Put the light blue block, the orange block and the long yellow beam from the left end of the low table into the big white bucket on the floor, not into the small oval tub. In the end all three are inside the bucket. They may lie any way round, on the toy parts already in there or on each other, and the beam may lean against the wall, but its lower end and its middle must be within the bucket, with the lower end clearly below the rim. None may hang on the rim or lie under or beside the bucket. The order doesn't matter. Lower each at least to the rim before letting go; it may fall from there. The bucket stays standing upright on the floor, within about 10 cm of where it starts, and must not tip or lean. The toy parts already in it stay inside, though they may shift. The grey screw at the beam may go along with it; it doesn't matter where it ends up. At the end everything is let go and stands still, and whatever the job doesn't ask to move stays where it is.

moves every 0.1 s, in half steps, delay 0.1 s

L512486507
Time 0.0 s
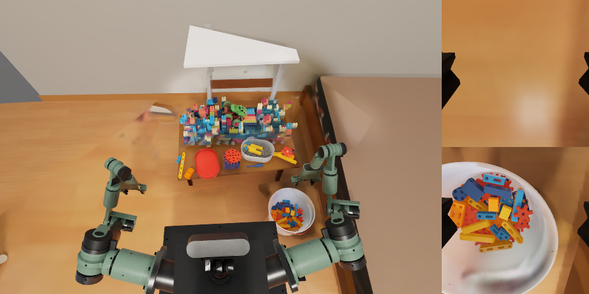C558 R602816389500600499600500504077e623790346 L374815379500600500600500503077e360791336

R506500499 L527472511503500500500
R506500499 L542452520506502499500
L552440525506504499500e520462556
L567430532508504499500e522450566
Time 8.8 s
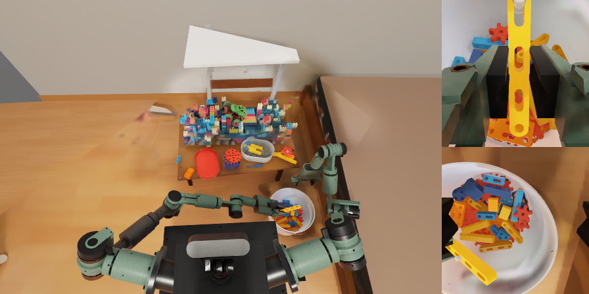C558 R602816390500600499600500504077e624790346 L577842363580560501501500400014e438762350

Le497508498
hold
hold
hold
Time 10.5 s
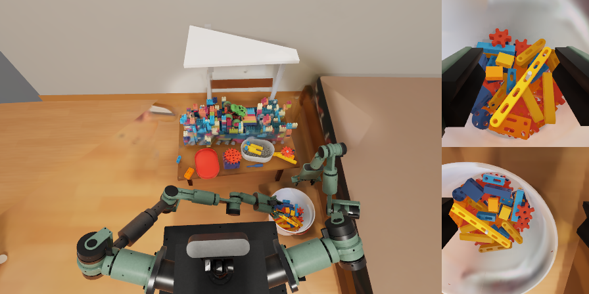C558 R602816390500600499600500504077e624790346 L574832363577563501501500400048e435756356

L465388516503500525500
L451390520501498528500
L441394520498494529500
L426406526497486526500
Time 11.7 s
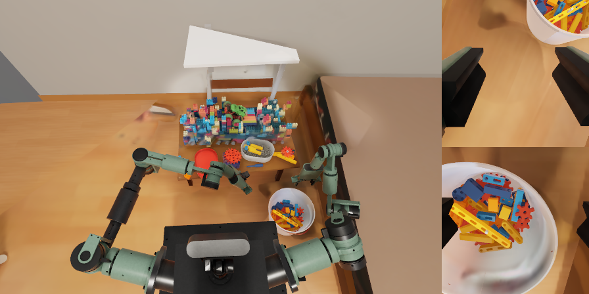C558 R602816390500600499600500504077e624790346 L521789380540590516545495411048e411712377

L382500537493464512500
L382500537493464512500e433512508
L382500537494466511500e431520507
L382504534493466509500
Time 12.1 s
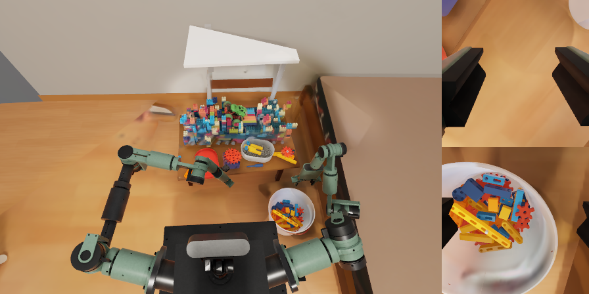C558 R602816390500600499600500504077e624790346 L495789387527594520568496427048e396712379

L382502534493468509500
L380500536494472511500
L383500536495474509500
L382502537495478506500e417524489
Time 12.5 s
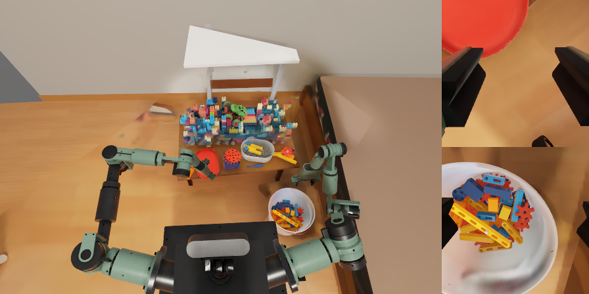C558 R602816390500600499600500504077e624790346 L469789395515597521583499445048e380712378

L382504537496482505500e413532485
L403534533498490503500
L420558537
L457566525
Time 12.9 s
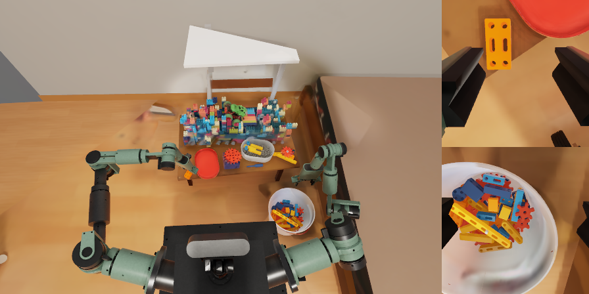C558 R602816390500600499600500504077e624790346 L447793403510597520589500454048e364718376

L490566515
L501550508e502542497
L502534504e502534497
L502516501
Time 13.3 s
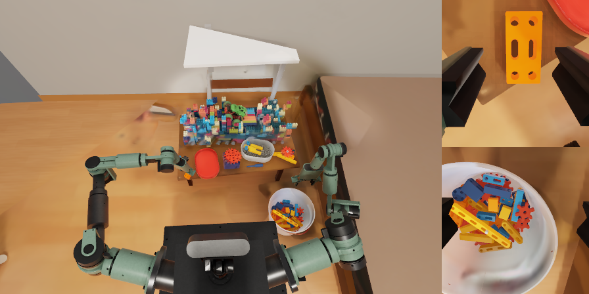C558 R602816390500600499600500504077e624790346 L443805406510598520589500454048e360725374

hold
hold
hold
L504508501
L509518502
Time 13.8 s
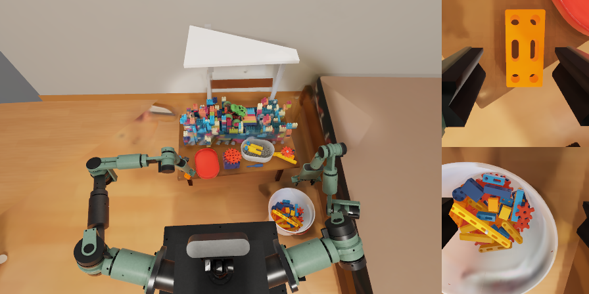C558 R602816390500600499600500504077e624790346 L444807406510598519589500454048e360727374

L506522502
L503522502
L502518504
L500514503
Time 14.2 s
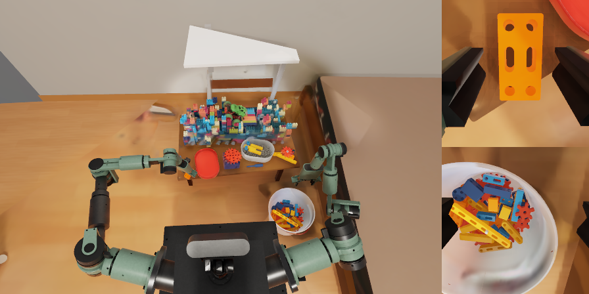C558 R602816390500600499600500504077e624790346 L445811407510598520589500454048e361729374

L500508500
hold
hold
hold
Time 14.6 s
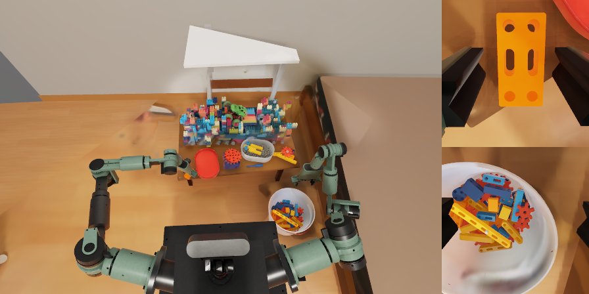C558 R602816390500600499600500504077e624790346 L445812407510598520589500454048e361730374

L500500500500500500460
L500500500500500500460
L500500500500500500464
L500500500500500500472
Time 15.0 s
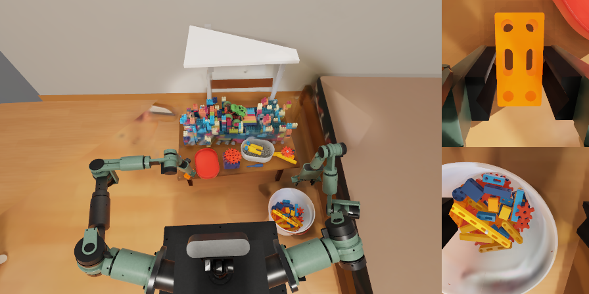C558 R602816390500600499600500504077e624790346 L445812407510598520589500454029e361730374

L500500500500500500472
L500500500500500500472
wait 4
L498478496
L496454492
L501428486
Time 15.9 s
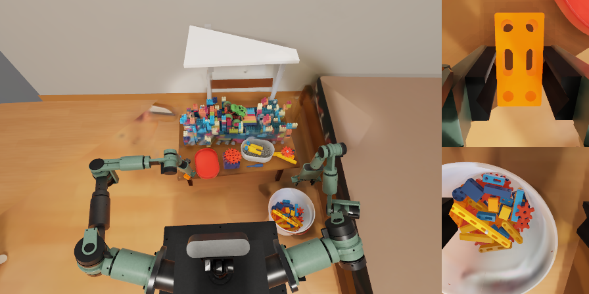C558 R602816390500600499600500504077e624790346 L445810406510598519589500454029e362729374

L506412482
L539410472502510497490
L571416464505518494490e547474514
L601448462505522494490e570498517
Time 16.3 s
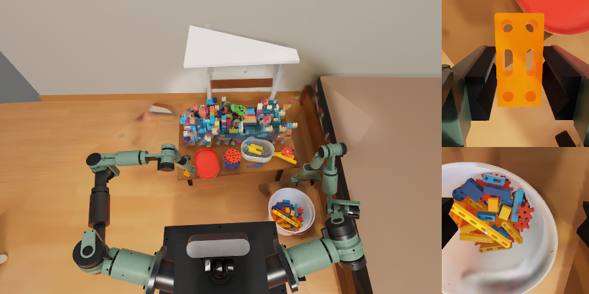C558 R602816390500600499600500504077e624790346 L450792401512597520587499450029e365720376

L618478463505526494490
L624492462506528492490
L625498463506530489490
L624500465506532489490e580526502
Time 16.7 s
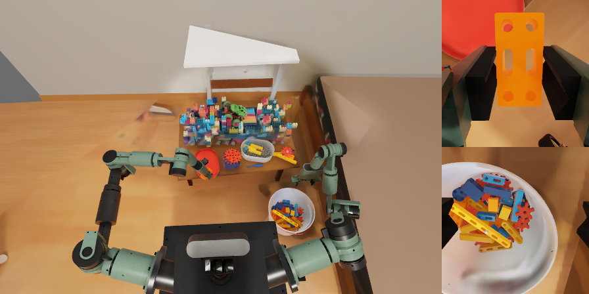C558 R602816390500600499600500504077e624790346 L475787393522595520575497434029e381721379

L622498464506530489490e584530497
L624500462506532489490
L624500462507534491490
L625498463506532489490
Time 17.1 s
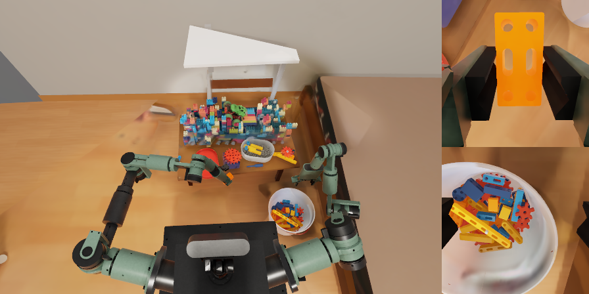C558 R602816390500600499600500504077e624790346 L502787386534592518556495417029e398725378

L622500464506532489490e582522483
L624502462506532489490e583524478
L624504462506530489490
L622516464505530491490
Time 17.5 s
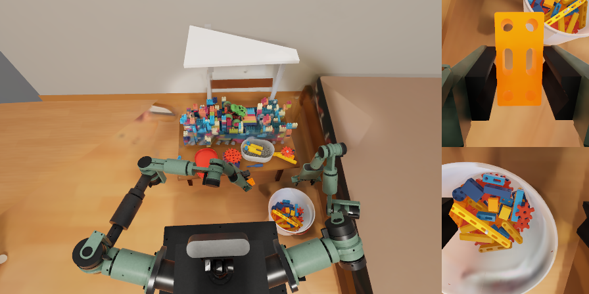C558 R602816390500600499600500504077e624790346 L529787378545588513534497406029e416728374

L619528461505530491490
L611546462505526491490
L607564464503524492490
L593582469504520485490
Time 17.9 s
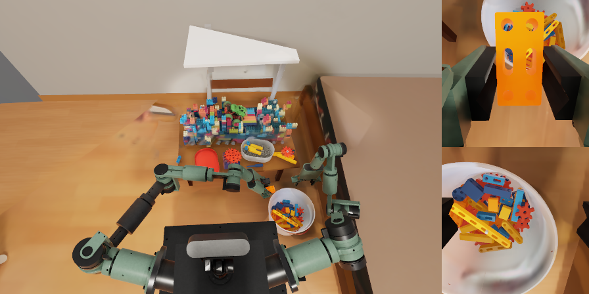C558 R602816390500600499600500504077e624790346 L554794372553585506512500401029e431733367

L581592472504518478490
L563606475501510476490e502580468
L550616481500502474490e494586465
L537616486500500474490
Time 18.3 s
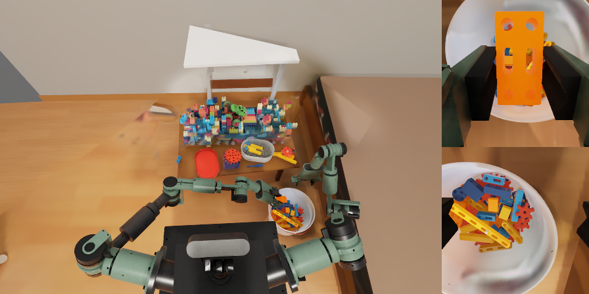C558 R602816390500600499600500504077e624790346 L570815367566575502502502400029e437748359

L527612488498500476490
L519596489498500483490
L513578490499498489490
L511552496501500493490
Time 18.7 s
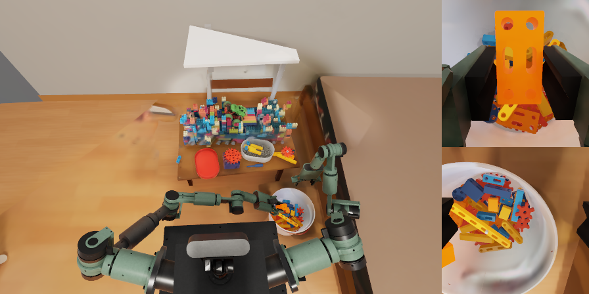C558 R602816390500600499600500504077e624790346 L575838365577564502502501400029e436763351

L507532501501500496490e531448512
L502514504
hold
hold
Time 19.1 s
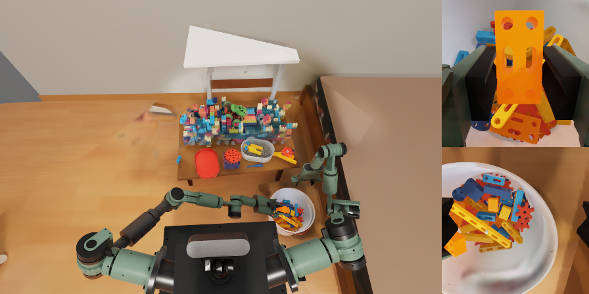C558 R602816390500600499600500504077e624790346 L576844364579562503502502400029e441757352

hold
hold
L500500500500500500518
L500500500500500500518
L500500500500500500517
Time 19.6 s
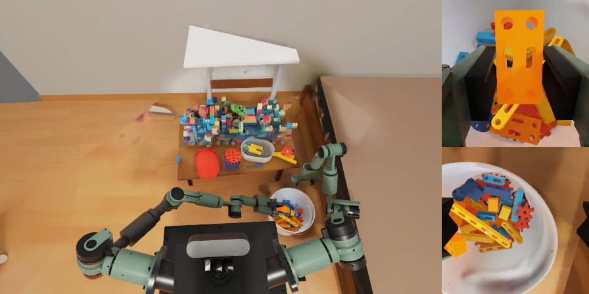C558 R602816390500600499600500504077e624790346 L576844364579561503502502400035e441756352

L500500500500500500506
hold
hold
hold
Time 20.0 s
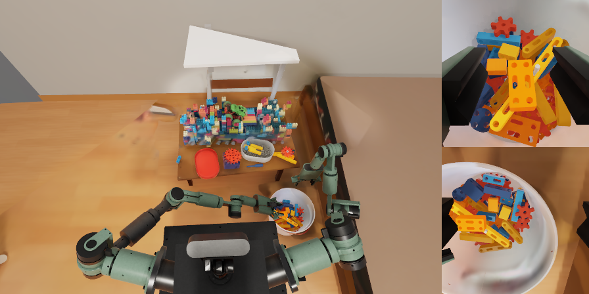C558 R602816390500600499600500504077e624790346 L576844364579561503502502400045e441756352

hold
L496476502500500500488
L491454505499500502488
L484430510502500507492
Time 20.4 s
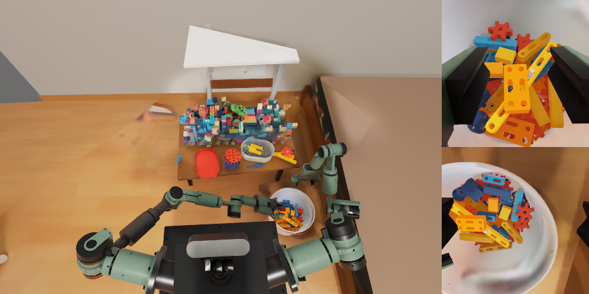C558 R602816390500600499600500504077e624790346 L576840363579561502502501400037e440755354

L480412510500500513500
L471394518501500518500
L464380520500500523500
L452382526502498524500
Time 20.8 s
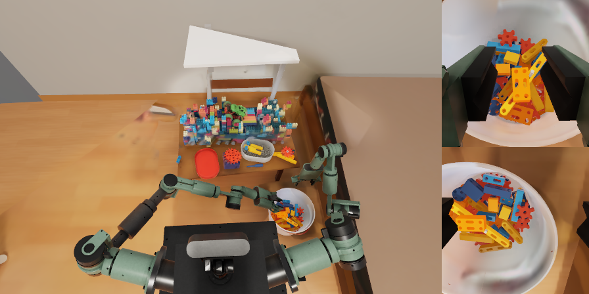C558 R602816390500600499600500504077e624790346 L571821366571570502502500400032e436740363

L441388530500496526500e485404526
L424402535496486525500e474418523
L412418538493476522500
L399434548495472516500
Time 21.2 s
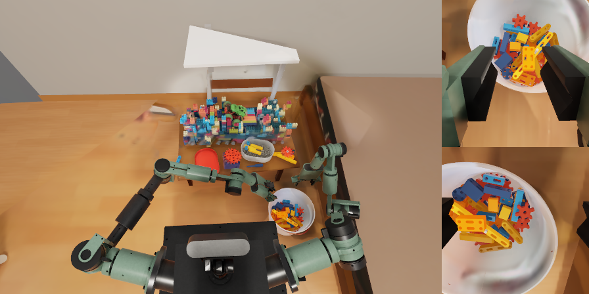C558 R602816390500600499600500504077e624790346 L556798372557582505510499401032e431719369

L392450550494470511500
L385468552495468509500
L384484551495464509500
L381492554494464511500e420504521
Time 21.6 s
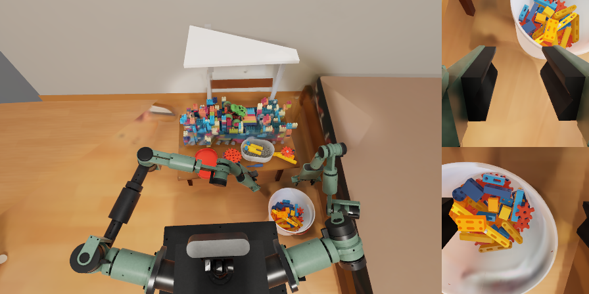C558 R602816390500600499600500504077e624790346 L533789382547587513535495406032e416708375

L381498554493462509500e422516518
L381504549493460509500
L378502552493460512500
L381498552491460511500
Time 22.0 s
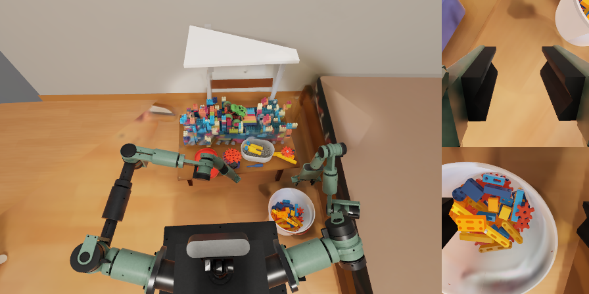C558 R602816390500600499600500504077e624790346 L507789393535591520561494421032e400707378

L381500552493460509500e432512505
L379500550493462509500e432520503
L382500550493464509500
L381502549493464509500
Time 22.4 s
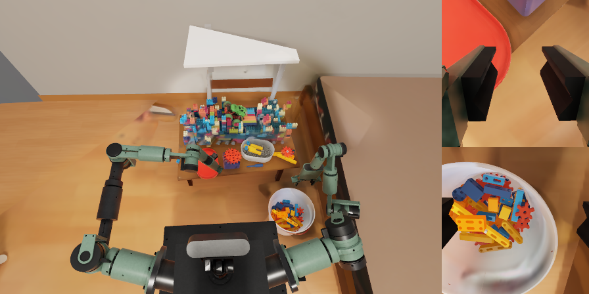C558 R602816390500600499600500504077e624790346 L481788404521595523582495443032e386707379

L379502550494464508500
L381502549494468508500e437516494
L381500549494472508500e436522491
L380504546495478506500
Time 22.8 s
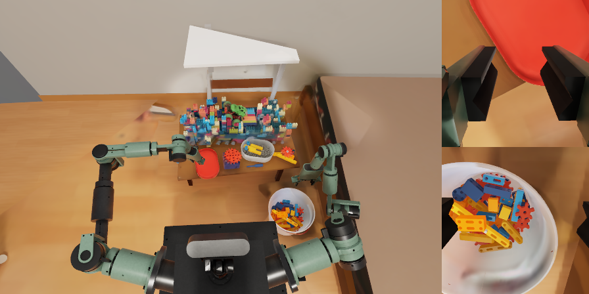C558 R602816390500600499600500504077e624790346 L455789414510597522594499466032e372708377

L381502549496484505500
L396528548499492502500
L416554546
L451566533e473554492
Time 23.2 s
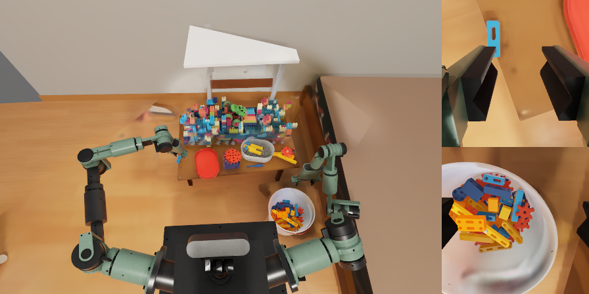C558 R602816390500600499600500504077e624790346 L432792425505597522597500475032e359711374

L484570520e498556499
L497556510
L500536503
L499516502
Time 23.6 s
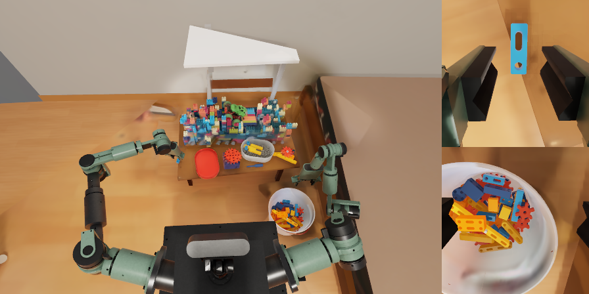C558 R602816390500600499600500504077e624790346 L428805429505598521597500476032e356720373

hold
hold
hold
L500510503
L499520504
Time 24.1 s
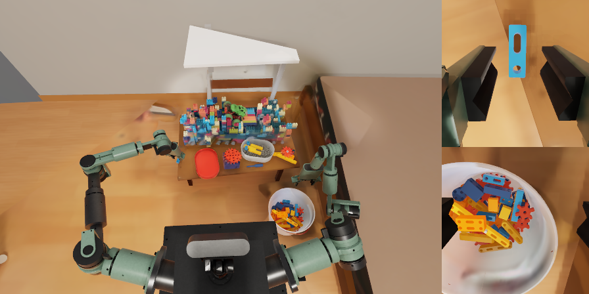C558 R602816390500600499600500504077e624790346 L428806429505598521597500476032e357721373

L499526502499502502500
L498526503
L499520502
L499516502
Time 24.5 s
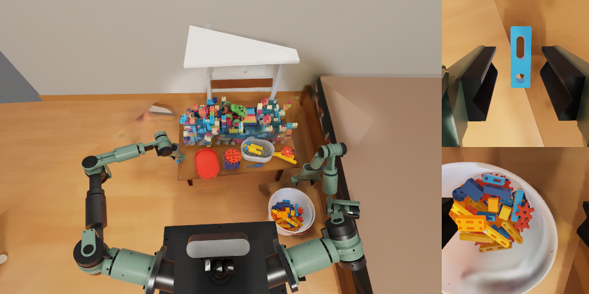C558 R602816390500600499600500504077e624790346 L427811430505598521597501475032e357723373

L499508502
hold
hold
hold
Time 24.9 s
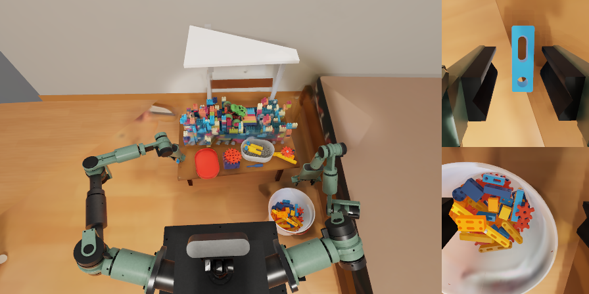C558 R602816390500600499600500504077e624790346 L427812430505598521597501475032e357724373

L500500500500500500468
L500500500500500500468
L500500500500500500479
L500500500500500500488
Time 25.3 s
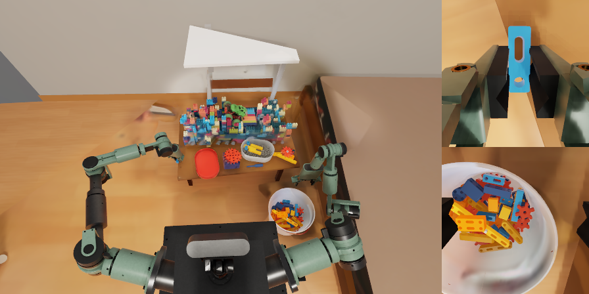C558 R602816390500600499600500504077e624790346 L427812430505598521597501475013e357724373

L500500500500500500488
L500500500500500500488
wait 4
L498478496
L499456492
L504432482
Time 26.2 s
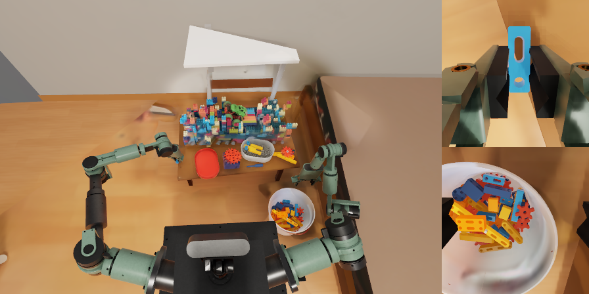C558 R602816390500600499600500504077e624790346 L427810429504598520597501474013e357723373

L508412481
L537410468502508497490
L564412456504516495490e519476508
L590444453504522495490e539496512
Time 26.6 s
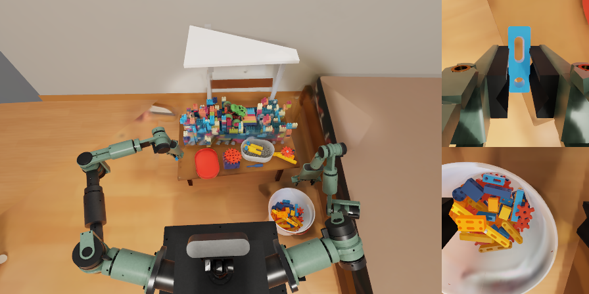C558 R602816390500600499600500504077e624790346 L432793423506598521596500471013e358715374

L609476451505526494490
L615490450506528492490
L615496453506528492490
L617498454506530492490
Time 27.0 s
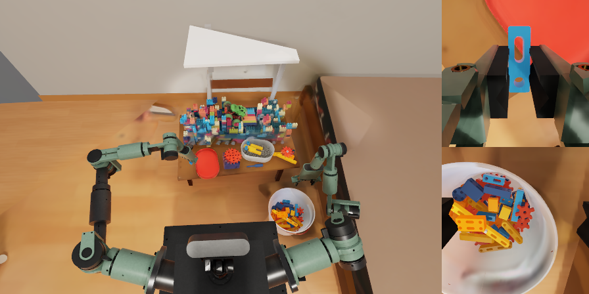C558 R602816390500600499600500504077e624790346 L455787413515596522588497453013e368715377

L619498451506532492490e568530510
L618498450506534492490e571536507
L621500450506534489490
L618500450506534489490
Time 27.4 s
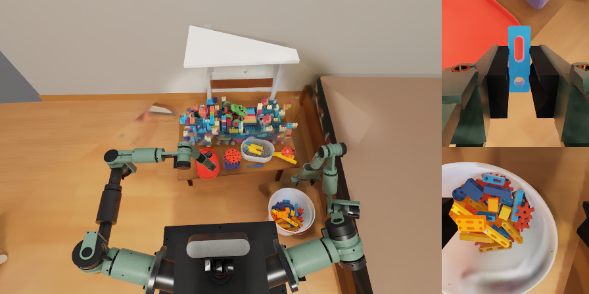C558 R602816390500600499600500504077e624790346 L481786403527594522573495432013e383720379

L618498450507536491490
L617498452506534492490
L617500452506534492490e580528492
L618498450507534491490e581534487
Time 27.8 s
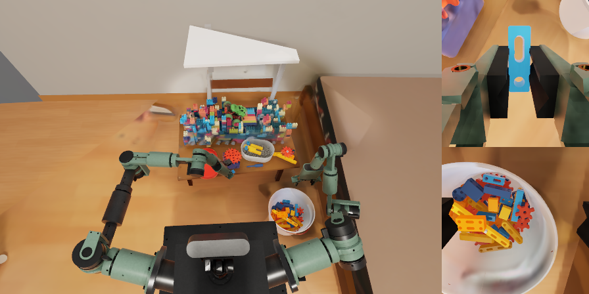C558 R602816390500600499600500504077e624790346 L506786393539590518552494415013e398723378

L617500447506532489490
L616504449505532491490
L617506452506532492490
L616518449505528494490
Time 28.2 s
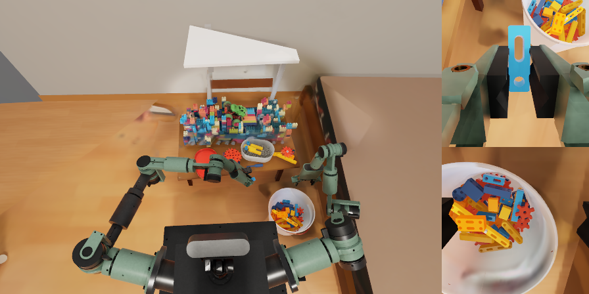C558 R602816390500600499600500504077e624790346 L532786383549586511528496404013e415727375

L613530446505528494490
L607548451505526491490
L600564454504522488490
L586582458502516481490
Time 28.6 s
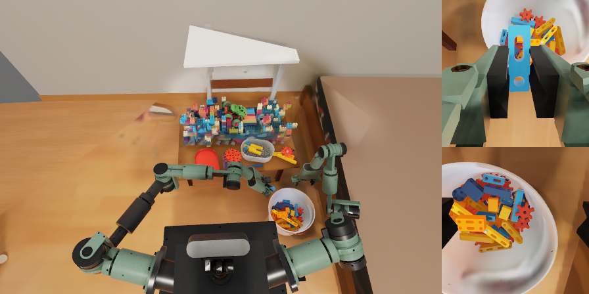C558 R602816390500600499600500504077e624790346 L553792374555583505510500401013e430731368

L576594465500510477490
L557610469500504477490
L546614477500500474490
L533616480500500477490e492586458
